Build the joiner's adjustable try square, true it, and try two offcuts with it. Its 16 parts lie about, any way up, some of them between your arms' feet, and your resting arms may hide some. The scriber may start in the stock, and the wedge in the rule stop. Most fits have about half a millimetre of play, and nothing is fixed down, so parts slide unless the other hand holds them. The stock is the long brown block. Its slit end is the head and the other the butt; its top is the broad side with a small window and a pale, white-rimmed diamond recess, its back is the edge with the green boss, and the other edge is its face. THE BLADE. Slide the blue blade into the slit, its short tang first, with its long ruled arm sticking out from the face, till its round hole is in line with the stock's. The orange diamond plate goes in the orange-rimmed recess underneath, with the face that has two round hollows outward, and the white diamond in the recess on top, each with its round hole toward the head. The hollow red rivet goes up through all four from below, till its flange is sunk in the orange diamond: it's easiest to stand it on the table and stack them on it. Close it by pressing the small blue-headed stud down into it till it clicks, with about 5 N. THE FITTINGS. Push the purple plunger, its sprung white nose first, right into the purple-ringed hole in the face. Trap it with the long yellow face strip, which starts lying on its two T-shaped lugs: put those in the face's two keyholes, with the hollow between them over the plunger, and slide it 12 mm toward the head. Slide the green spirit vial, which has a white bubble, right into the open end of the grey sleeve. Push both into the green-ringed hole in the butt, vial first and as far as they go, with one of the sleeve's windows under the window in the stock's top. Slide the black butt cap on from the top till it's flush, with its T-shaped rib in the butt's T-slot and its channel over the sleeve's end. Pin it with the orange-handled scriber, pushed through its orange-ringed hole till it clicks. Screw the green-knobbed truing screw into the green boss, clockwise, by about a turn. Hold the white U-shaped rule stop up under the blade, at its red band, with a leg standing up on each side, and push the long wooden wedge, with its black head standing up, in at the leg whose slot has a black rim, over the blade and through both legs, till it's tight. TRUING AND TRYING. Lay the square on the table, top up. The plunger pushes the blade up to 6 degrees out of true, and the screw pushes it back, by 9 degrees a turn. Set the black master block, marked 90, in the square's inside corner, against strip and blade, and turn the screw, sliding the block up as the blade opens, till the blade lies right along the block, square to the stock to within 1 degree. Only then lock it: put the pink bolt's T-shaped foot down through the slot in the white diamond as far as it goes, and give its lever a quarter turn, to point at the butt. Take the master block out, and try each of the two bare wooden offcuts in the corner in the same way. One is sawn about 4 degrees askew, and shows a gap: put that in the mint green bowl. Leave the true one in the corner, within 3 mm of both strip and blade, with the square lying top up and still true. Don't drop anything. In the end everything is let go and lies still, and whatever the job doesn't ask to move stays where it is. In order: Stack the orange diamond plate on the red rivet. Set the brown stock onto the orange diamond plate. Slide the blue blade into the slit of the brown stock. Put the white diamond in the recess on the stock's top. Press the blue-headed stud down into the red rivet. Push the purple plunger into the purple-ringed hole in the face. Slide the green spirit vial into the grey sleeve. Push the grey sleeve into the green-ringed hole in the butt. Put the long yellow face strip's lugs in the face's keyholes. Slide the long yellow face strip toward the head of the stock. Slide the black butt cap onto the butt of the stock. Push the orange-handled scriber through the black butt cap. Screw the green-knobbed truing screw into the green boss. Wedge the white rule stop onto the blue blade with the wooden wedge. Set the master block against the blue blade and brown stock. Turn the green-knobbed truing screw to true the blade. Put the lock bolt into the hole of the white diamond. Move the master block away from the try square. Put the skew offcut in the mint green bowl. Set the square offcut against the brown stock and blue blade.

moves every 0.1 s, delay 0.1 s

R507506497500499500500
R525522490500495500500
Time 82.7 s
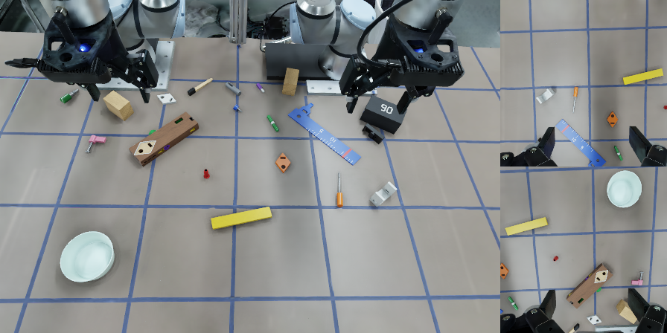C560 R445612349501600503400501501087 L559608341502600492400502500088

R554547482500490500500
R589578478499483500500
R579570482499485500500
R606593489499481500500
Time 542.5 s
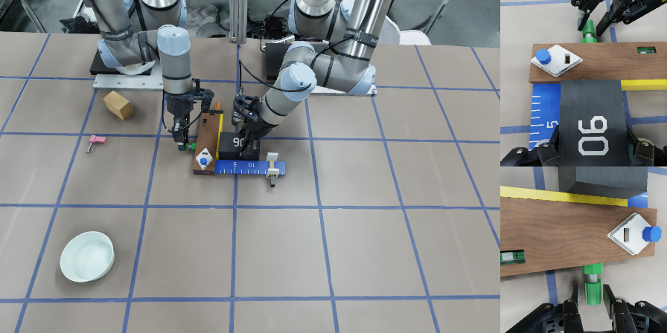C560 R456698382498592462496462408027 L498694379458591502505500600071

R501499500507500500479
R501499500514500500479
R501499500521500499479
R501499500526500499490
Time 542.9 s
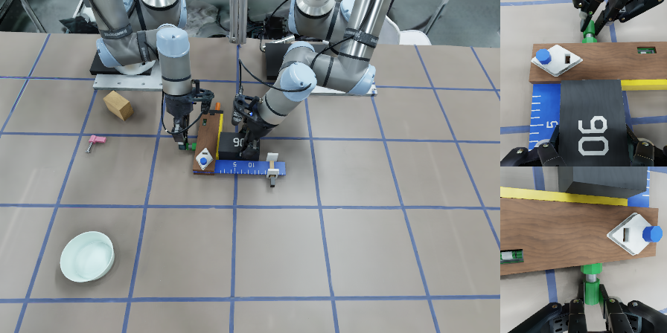C560 R456698382498594467496466406021 L498694379458591502505500600071

R501499501529500499490
R501499501530500499490
R501499501531500499490
R501499501531500499490
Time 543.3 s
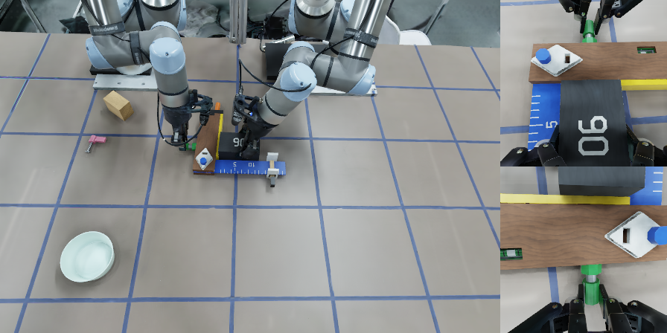C560 R457698382499599489496489401020 L498694379458591502505500600071

R501499501531500499490
R501499501531501498490
R501499501531501498490
R501499500531501498490
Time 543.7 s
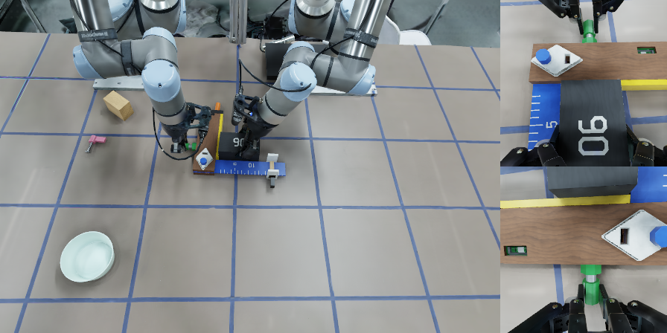C560 R457697382500598518496518402020 L498694379458591502505500600071

R501499500523500499514
R501500500516500499507
R501500500509500500507
R501501500505500500507
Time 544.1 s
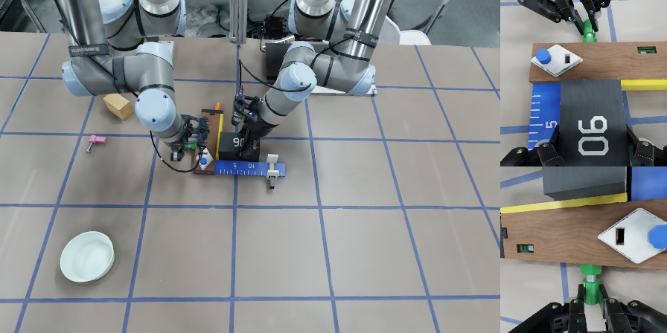C560 R457697382502593536496536407026 L498694379458591502505500600071

R500501500495500500500
R500502499486500501500
R500502499478500501500
R500501499473500501500
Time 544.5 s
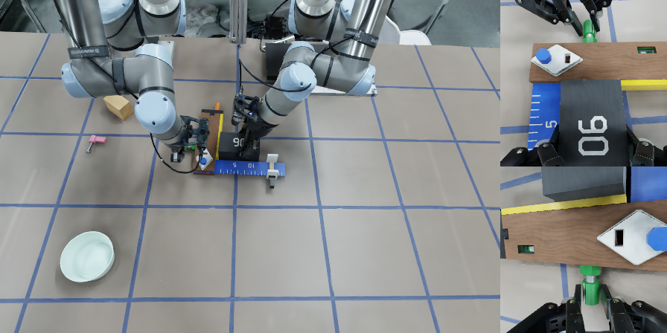C560 R457697382501595532495532405027 L498694379458591502505500600071

R500500500470500501500
R500500500469500501500
R499499500468500501500
R499499500468500501500
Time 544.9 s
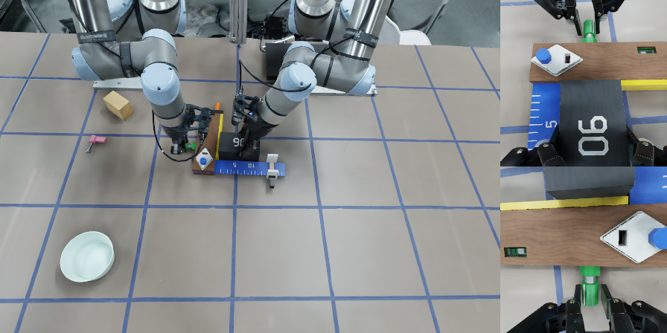C560 R457698382500599511495511401027 L498694379458591502505500600071

R499499500468500501500
R500498500468500501500
R500498500469500501500
R500497501469500501500
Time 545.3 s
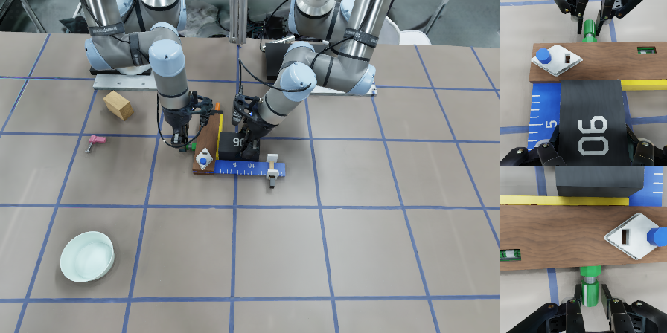C560 R457698382499599485496485401027 L498694379458591502505500600071

R500498501476500501472
R499498502484500500472
R499498502491500500472
R499499502495500500490
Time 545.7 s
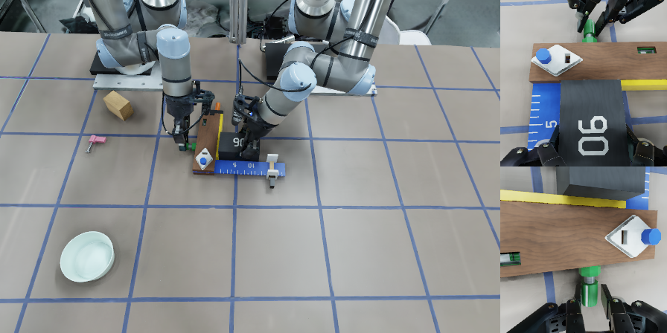C560 R457697381498593465496465407024 L498694379458591502505500600071

R500500502505500500479
R500500502513500500479
R500500502521500499479
R501499501526500499490
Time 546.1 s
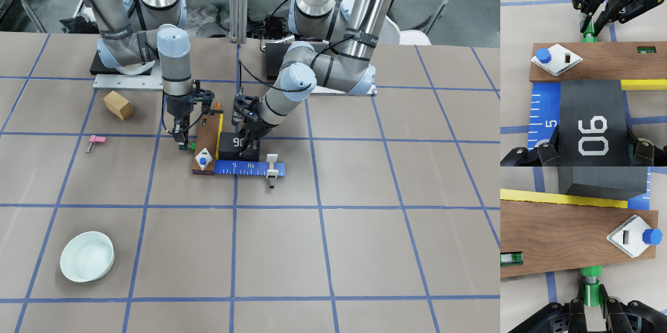C560 R457698382498594466496466406021 L498694379458591502505500600071

R501499501529500499490
R501498501530500499490
R501498501531501499490
R501497501531501498490
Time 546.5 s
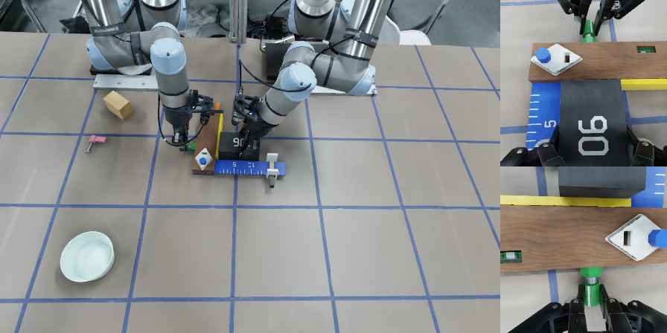C560 R457698382499599489496489401021 L498694379458591502505500600071

R500498501531501498490
R500498501531501498490
R500497501531500499490
R500497501531500499490
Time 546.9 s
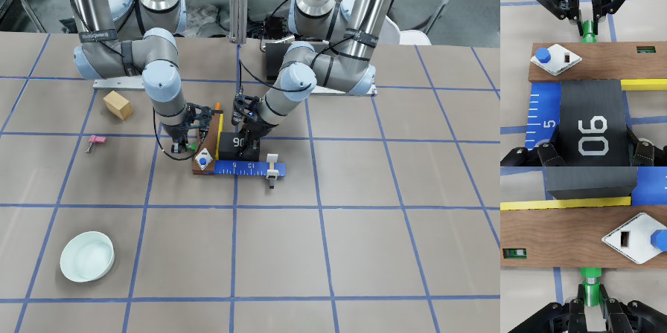C560 R457698382500599515495515401021 L498694379458591502505500600071

R500497501524500499514
R501498500517500499507
R500498500510500499507
R500499500505500500507
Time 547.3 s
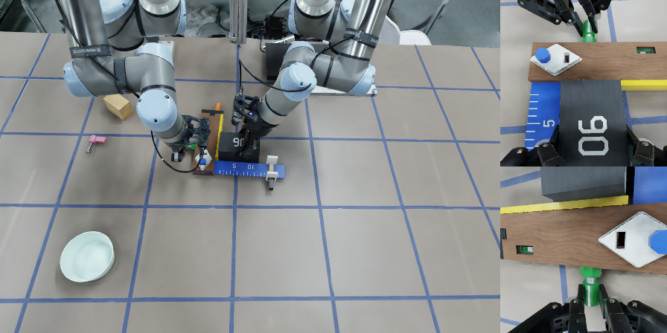C560 R457698382501594535496535406023 L498694379458591502505500600071

R500499500495500500500
R500499500486500500500
R500499500478500501500
R500499500473500501500
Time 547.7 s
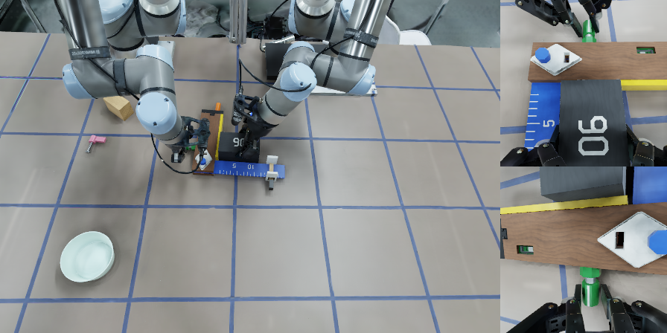C560 R457698382501594534496534406027 L498694379458591502505500600071

R500499500470500501500
R500499500469500501500
R500498500469500501500
R500498500469500501500
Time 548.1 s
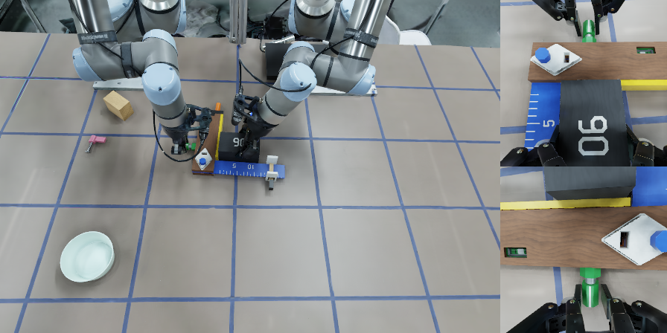C560 R457698382500600508496508400027 L498694379458591502505500600071

R500497500469500500500
R500497500468500500500
R500497500468500500500
R500497501468500501500
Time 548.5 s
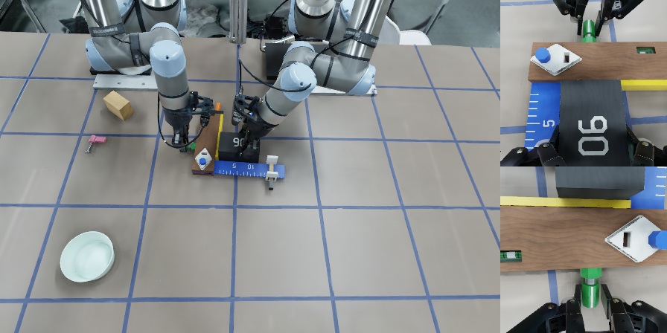C560 R457698382499599485496485401027 L498694379458591502505500600071

R500497501476500501500
R499497502484500500500
R499498502491500500500
R499498502495500500500
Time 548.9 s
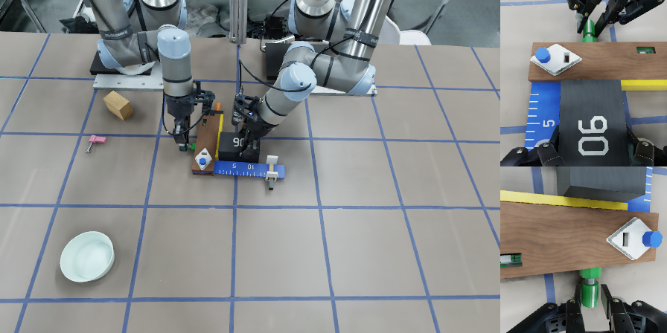C560 R457698381498593463496463407027 L498694379458591502505500600071

hold
hold
hold
hold
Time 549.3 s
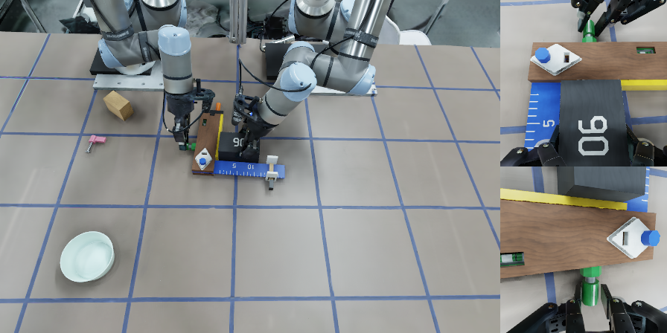C560 R457697382498592461496461408027 L498694379458591502505500600071

hold
hold
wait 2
L500500499
hold
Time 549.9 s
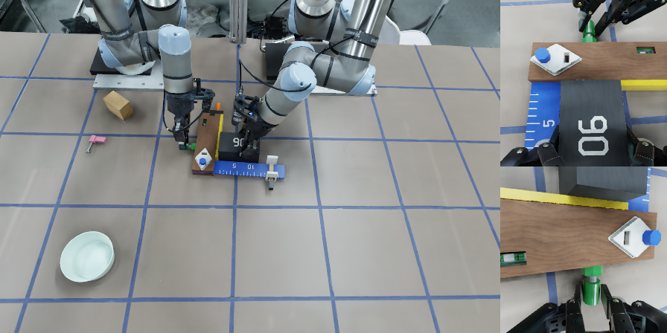C560 R457697382498592461496461408027 L498694379458591502505500600071

L500500498
L500500497
L499500496500501500490
L499500495
L499500494
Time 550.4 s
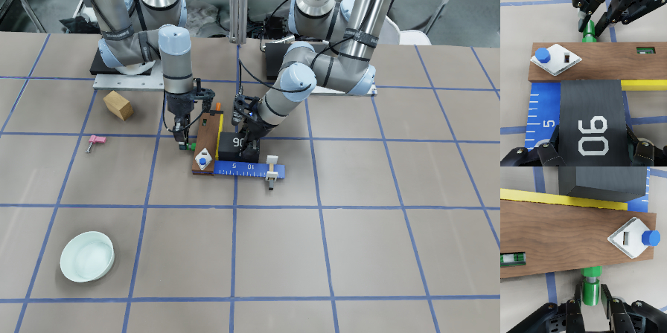C560 R457697382498592461496461408027 L498694379458591503505500600071

L499499494
L500499495
L500499496
L500499497
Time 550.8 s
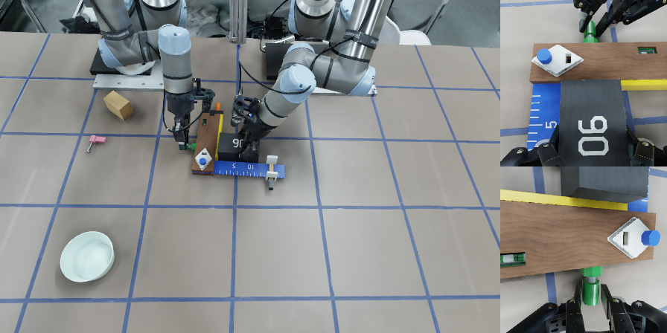C560 R457697382498592461496461408027 L498694379458591503506499600071

L500500497
L500500497
L500500497
L500500498
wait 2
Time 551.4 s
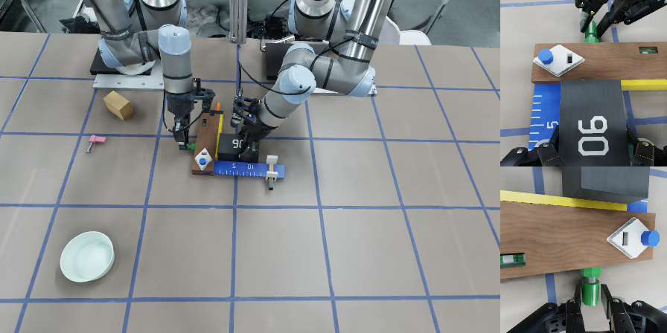C560 R457697382498592461496461408027 L498694378458591503506500600071

hold
R499501500500501500500
R498501500
R498500500500502500500
R498500500501502500472
R499500500501501500472
R499500500501501500472
hold
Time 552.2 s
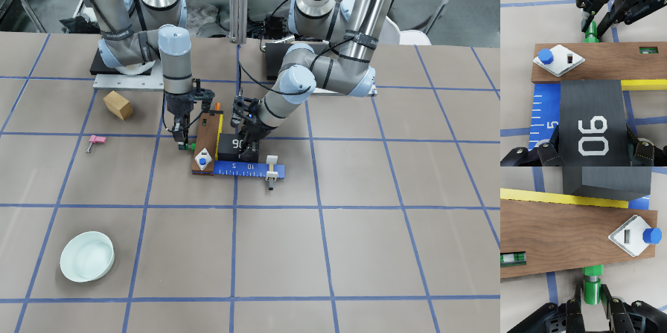C560 R456697382497592462495462408024 L498694378458591503506500600071

R500499500506500499479
R501499500511500499479
R501500500516500499479
R501500500520500499490
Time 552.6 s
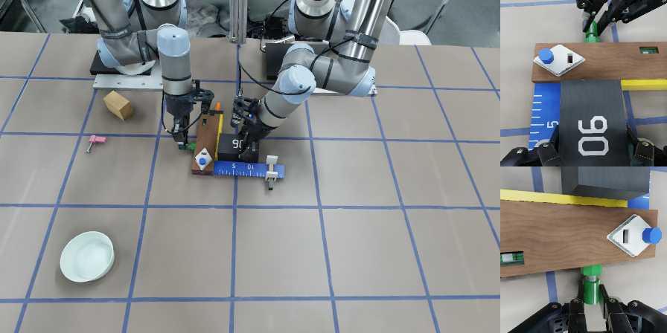C560 R456697382498594466495466406021 L498694378458591503506500600071

R501500501522500499490
R501499501523500499490
R501499501518500499514
R501499501513500499507
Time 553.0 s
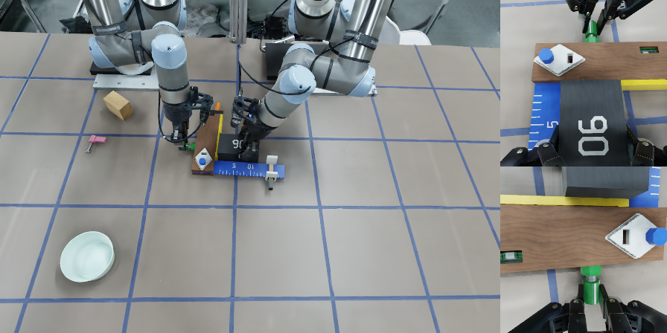C560 R456697382498598483494482402021 L498694378458591503506500600071

R500499501507500499507
R500500500504500499507
hold
hold
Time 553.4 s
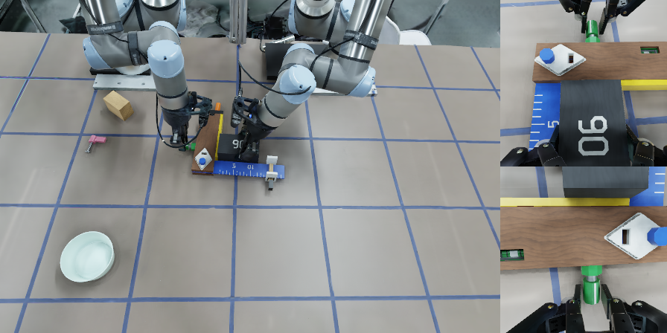C560 R456697382499600491494491401027 L498694378458591503506500600071

hold
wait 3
L500499499
hold
hold
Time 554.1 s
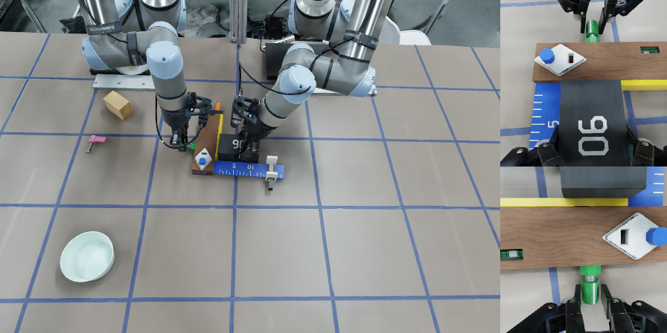C560 R457697382500600492494492401027 L498694378458591503506500600071

hold
hold
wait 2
R501482501
R501464501
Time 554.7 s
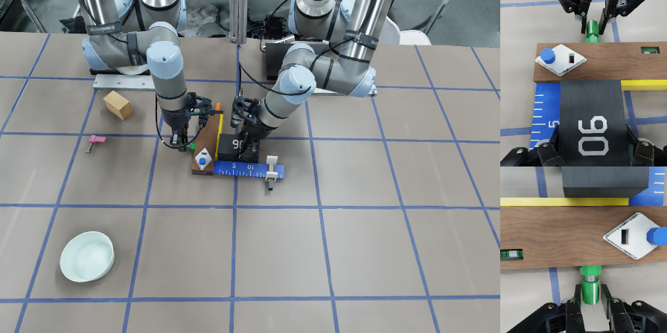C560 R456697382500600492494492401027 L498694378458591503506500600071

R501447500500500500540
R501436499499500500540
R500448499499500500540
R500463499500500500540
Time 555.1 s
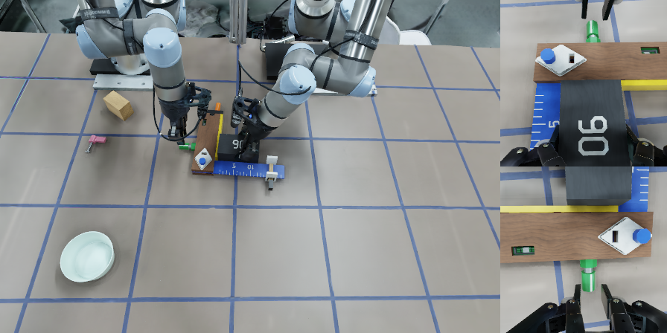C560 R457687382499600492494492401035 L498694378458591503506500600071

R500478499500500500540
R500488499500500500531
R500493499500500500519
R500496499499500500519
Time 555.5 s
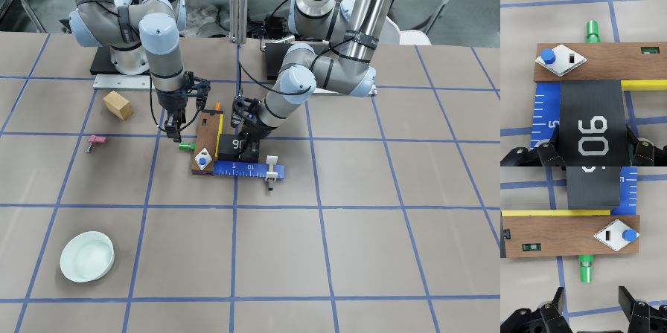C560 R457680383499600492494492401081 L498694378458591503506500600071

R500497499499500500506
hold
hold
hold
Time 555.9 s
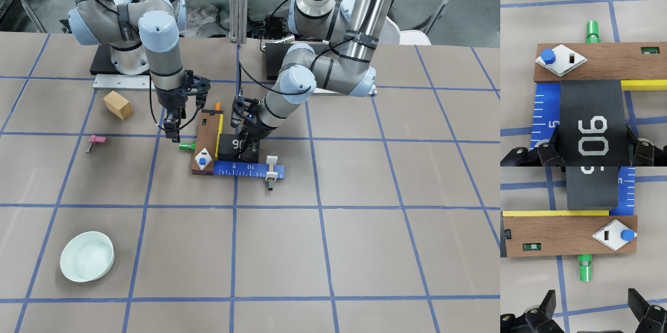C560 R457680382499600491494491401087 L498694378458591503506500600071

hold
hold
hold
R500502501
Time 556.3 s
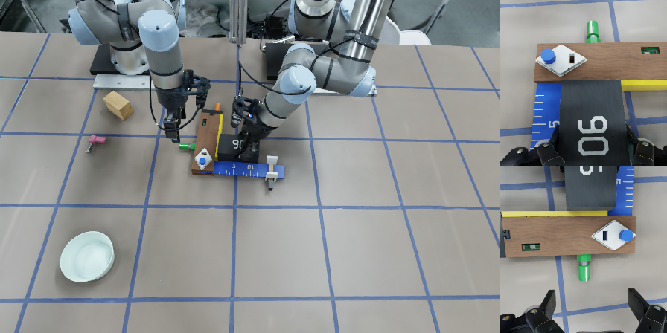C560 R457680382499600491494491401087 L498694377458591503506500600071

R500502501
R495503499501503500500
R482505495501512499500
R461509490502525499500
R438514486502540498500
R415519485503555497500
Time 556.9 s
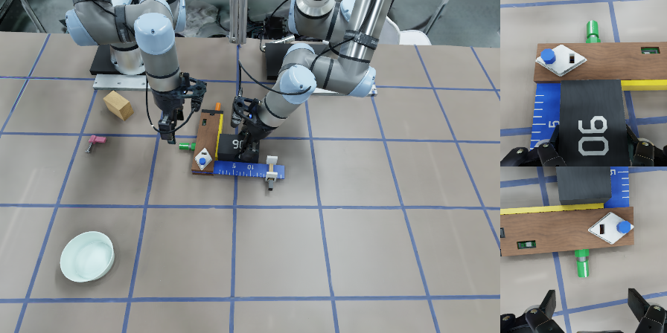C560 R453681381499600492485492402087 L498694378458591503506500600071

R397523488503568497500
R385525494503578496500
R379526503503583496500
R381526512503584496500
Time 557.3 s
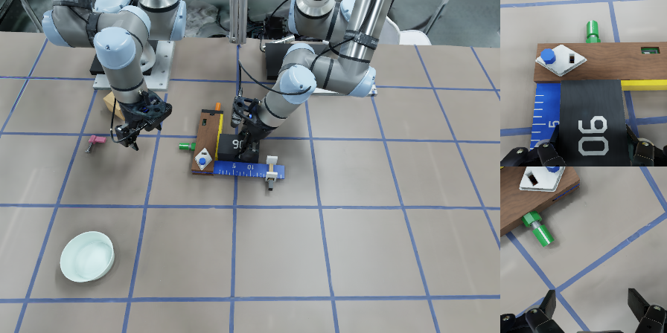C560 R426687378498600496431496428087 L498694378458591503506500600071

R388524520502581497500
R402521524502574497500
R420517525502563498500
R441512521501547498500
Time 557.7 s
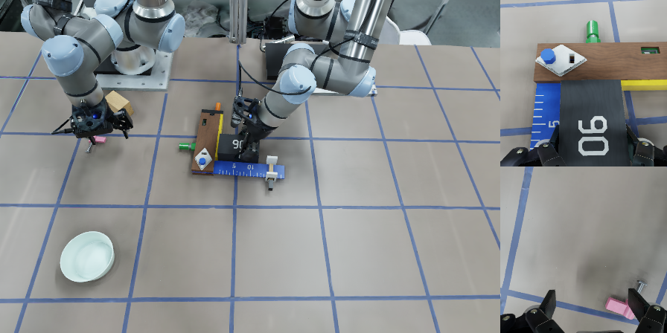C560 R402692382499600499402499479087 L498694378458591503506500600071

R462508514501531499500
R478504508500518499500
R489502504500509500500
R495500502500505500500
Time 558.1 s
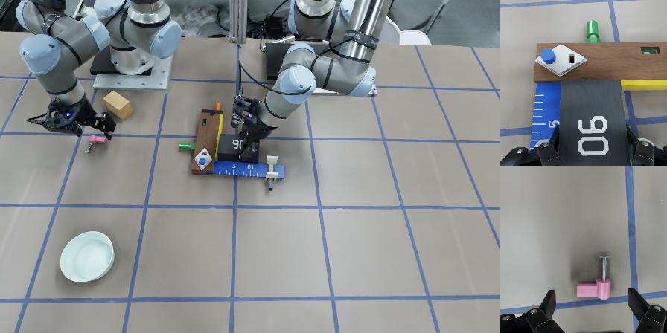C560 R391695386500600500401500510087 L498694378458591503506500600071

R498500501
hold
hold
hold
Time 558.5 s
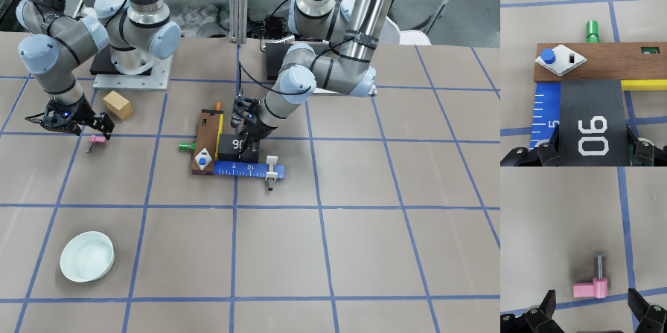C560 R390695387500600500401500513087 L498694378458591503506500600071

hold
hold
R500502500500500500474
R500504499500500500474
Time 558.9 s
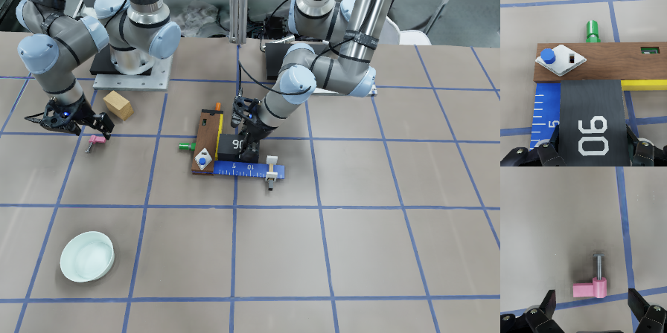C560 R390695387500600500401500514087 L498694378458591503506500600071

R500505499500501500474
R501506499
R501506500500501500489
R501506500
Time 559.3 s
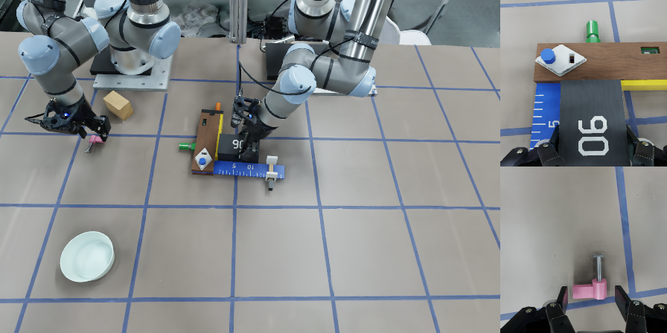C560 R390696387500600500401500514061 L498694378458591503506500600071

R501506500
R501506500
R501505500500501500500
R501505500
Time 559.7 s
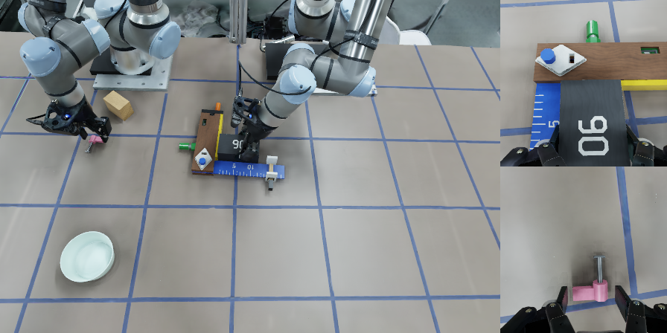C560 R390697387500600500401500515061 L498694378458591503506500600071

R501504500
R501504500
R500505500
R500505500
